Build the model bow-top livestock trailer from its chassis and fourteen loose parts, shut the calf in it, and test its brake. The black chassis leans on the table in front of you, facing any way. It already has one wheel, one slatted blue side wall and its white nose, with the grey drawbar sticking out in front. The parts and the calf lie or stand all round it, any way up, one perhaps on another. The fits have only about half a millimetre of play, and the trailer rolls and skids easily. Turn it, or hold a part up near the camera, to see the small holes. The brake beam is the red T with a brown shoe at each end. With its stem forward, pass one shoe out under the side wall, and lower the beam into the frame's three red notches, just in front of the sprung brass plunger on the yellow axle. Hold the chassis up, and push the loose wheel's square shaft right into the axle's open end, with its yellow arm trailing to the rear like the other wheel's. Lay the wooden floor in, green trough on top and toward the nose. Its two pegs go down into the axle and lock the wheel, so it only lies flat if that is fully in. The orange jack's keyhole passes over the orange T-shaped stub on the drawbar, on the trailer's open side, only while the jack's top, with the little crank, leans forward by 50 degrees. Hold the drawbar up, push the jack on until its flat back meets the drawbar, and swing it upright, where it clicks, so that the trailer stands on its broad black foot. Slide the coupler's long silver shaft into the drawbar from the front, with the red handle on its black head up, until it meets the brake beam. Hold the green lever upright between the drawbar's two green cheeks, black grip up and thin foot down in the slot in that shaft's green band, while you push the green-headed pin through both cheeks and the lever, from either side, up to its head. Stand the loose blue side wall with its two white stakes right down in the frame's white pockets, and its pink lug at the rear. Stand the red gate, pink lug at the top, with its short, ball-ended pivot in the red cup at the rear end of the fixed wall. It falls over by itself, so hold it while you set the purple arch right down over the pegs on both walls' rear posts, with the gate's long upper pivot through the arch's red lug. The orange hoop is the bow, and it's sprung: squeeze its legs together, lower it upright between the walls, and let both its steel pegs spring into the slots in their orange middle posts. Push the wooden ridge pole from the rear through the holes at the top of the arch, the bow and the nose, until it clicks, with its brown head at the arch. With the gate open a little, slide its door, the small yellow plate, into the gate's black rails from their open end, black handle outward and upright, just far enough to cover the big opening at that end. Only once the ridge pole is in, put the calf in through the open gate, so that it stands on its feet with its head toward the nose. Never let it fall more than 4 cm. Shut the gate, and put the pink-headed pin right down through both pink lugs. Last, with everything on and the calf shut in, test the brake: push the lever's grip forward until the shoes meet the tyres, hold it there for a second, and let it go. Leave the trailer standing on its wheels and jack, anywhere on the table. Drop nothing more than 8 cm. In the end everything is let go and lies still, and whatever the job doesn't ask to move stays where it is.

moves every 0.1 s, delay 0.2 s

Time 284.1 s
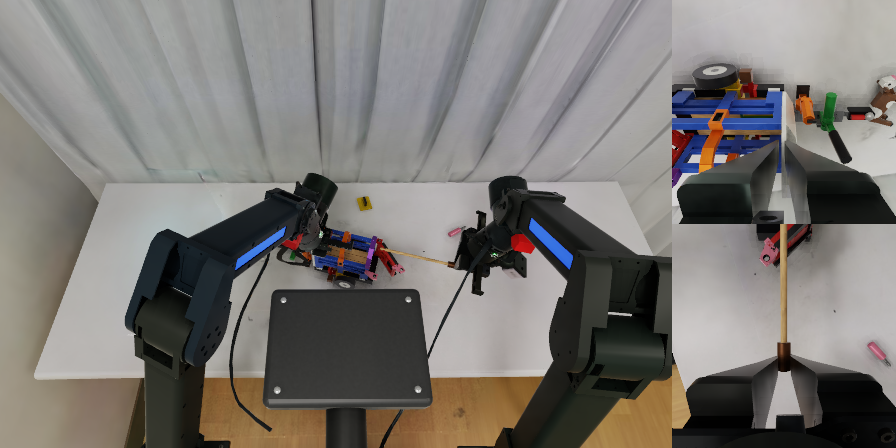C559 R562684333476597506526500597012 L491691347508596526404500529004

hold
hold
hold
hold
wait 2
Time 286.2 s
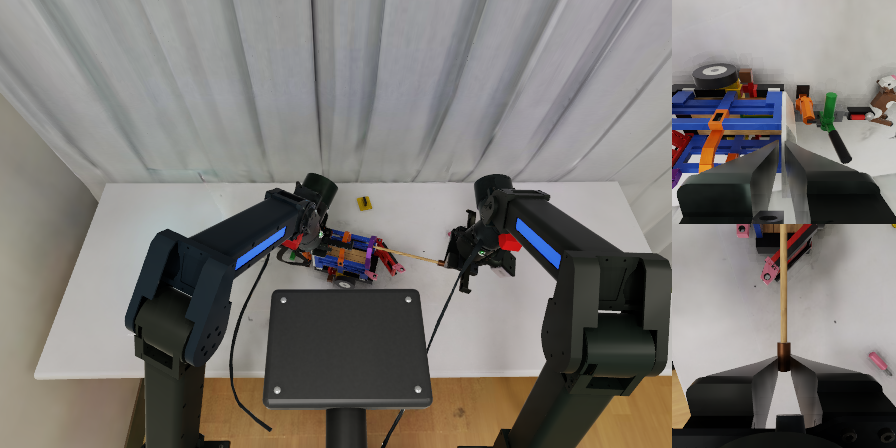C559 R557684334477597507527500596012 L491691347508596526404500529004

R492500503
R484500505
R480500506
R480499506
R488499504
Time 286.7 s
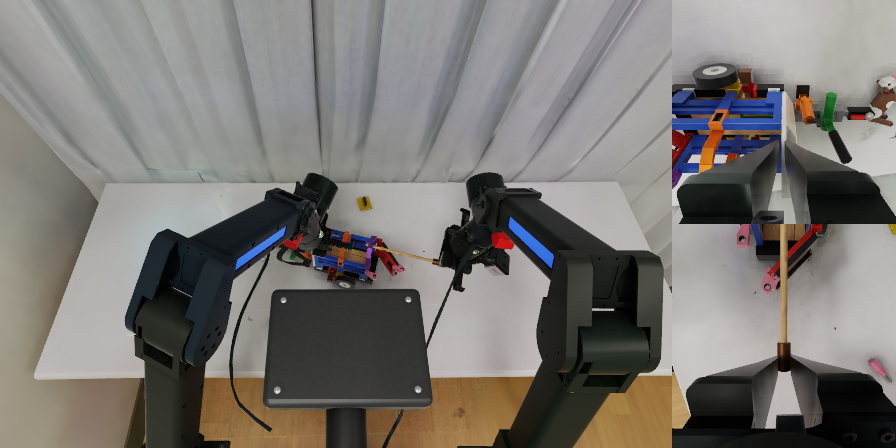C559 R553685335477597506527500596012 L491691347508596526404500529004

R490499503
R489499503
R488499504
R492499503
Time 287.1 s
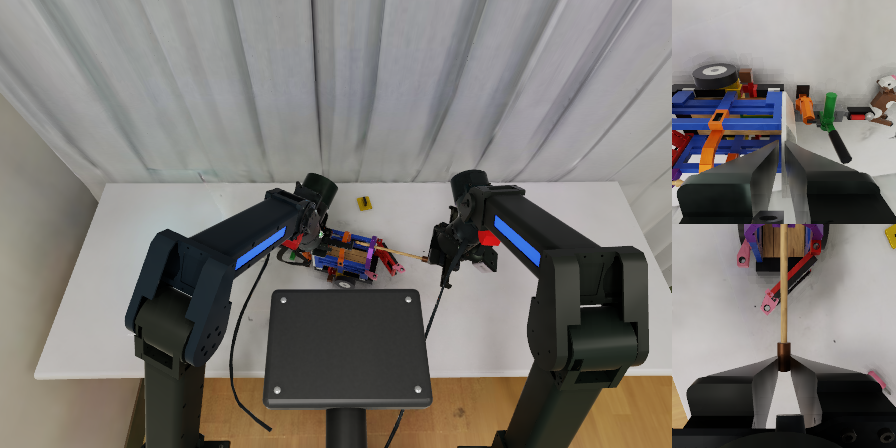C559 R548685336477597506527500596011 L491691347508596526404500529004

R494499502
R494499502
R494500502
R493499502
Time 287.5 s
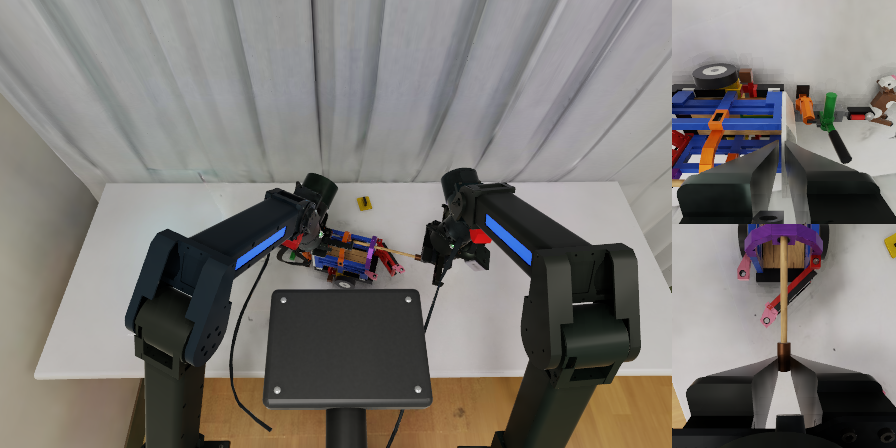C559 R545684337477597506527500596012 L491691347508596526404500529004

R493499503
R494499502
R497499501
hold
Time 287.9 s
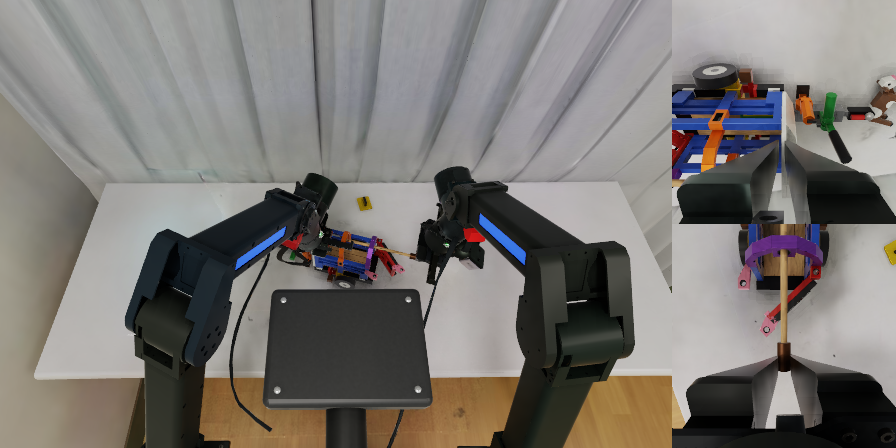C559 R543684337477597506527500596012 L491691347508596526404500529004

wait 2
R491499503
R483499505
R478499507
R479499507
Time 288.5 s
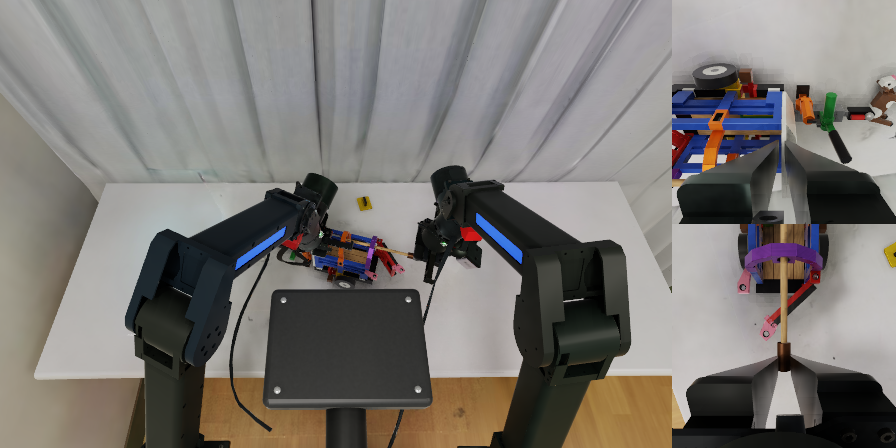C559 R541684338478597506527500596011 L491691347508596526404500529004

R487500504
R489500503
R488499503
R487499504
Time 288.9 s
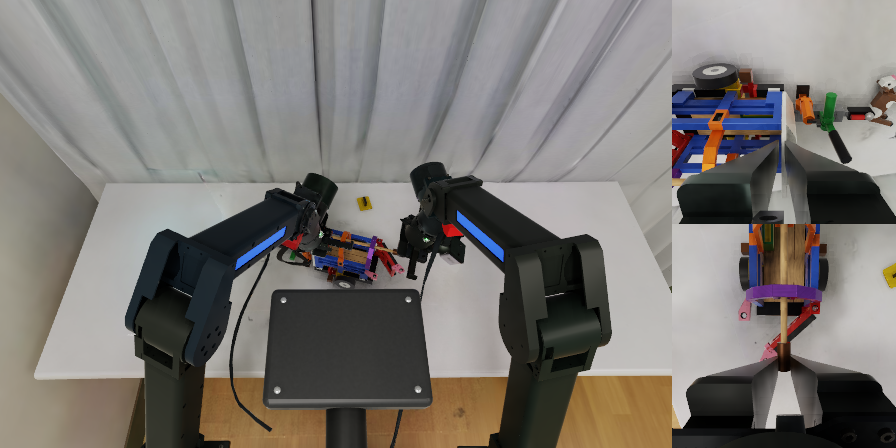C559 R534684340478597506527500596012 L491691347508596526404500529004

R491500503
R493500502
R493500502
R493499502
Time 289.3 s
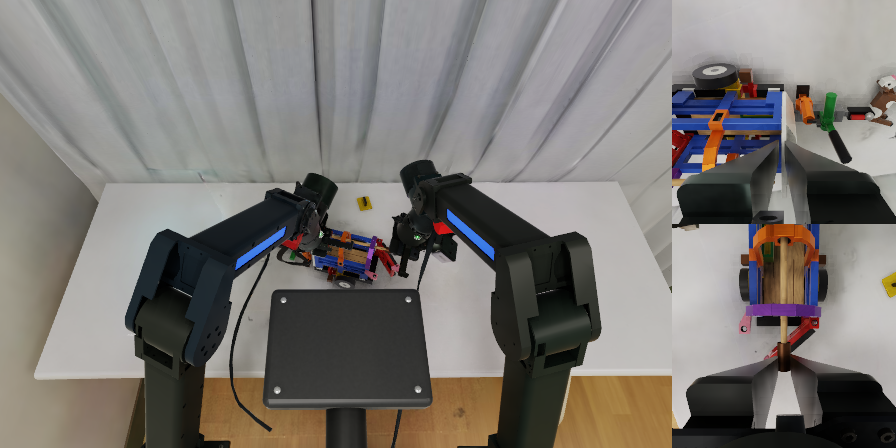C559 R530684341478597506527500596012 L491691347508596526404500529004

R493499502
R493499502
R493500502
R496500501
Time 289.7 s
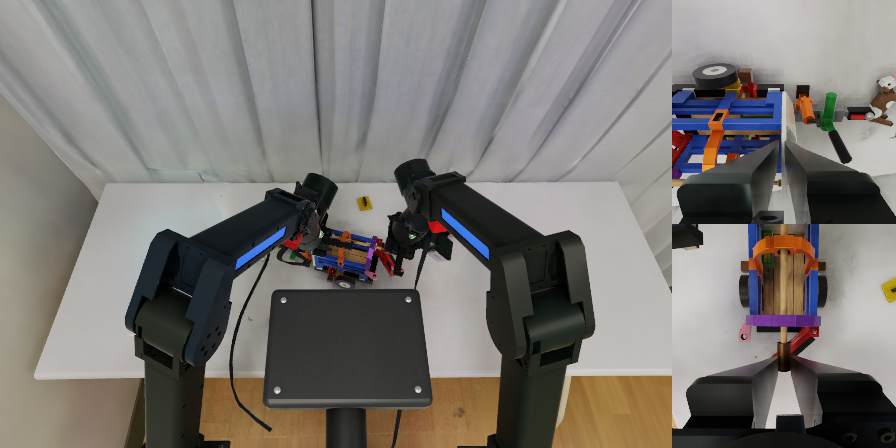C559 R528684342478597506527500596012 L491691347508596526404500529004

R498500500
hold
hold
R498499501
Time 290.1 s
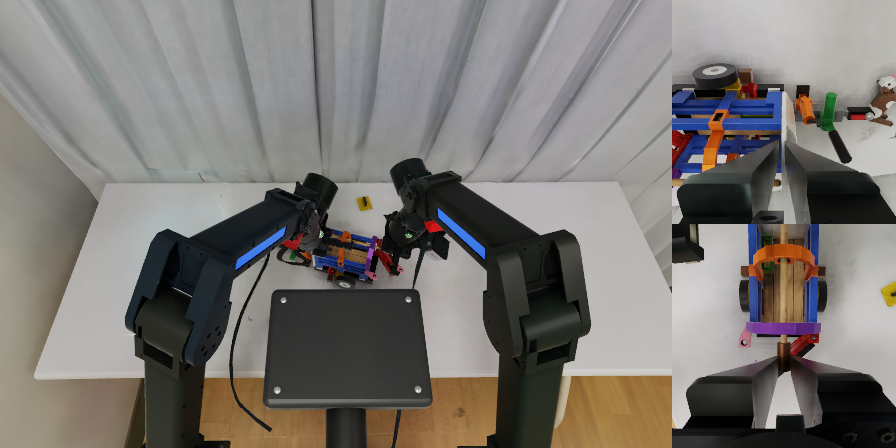C559 R527684342478597506527500596012 L491691347508596526404500529004

R496500501
R495500502
R494500502
R494500502
R493500502
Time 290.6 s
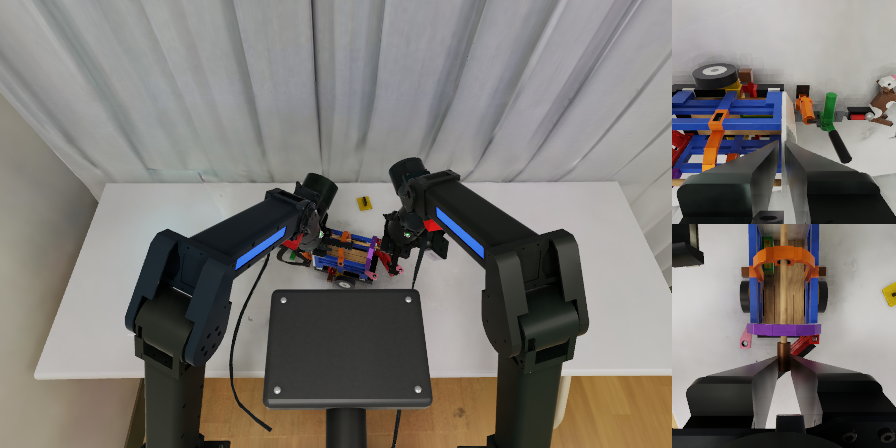C559 R526684342478597506527501596012 L491691347508596526404500529004

R493500502
R495500502
R496500501
R496500501
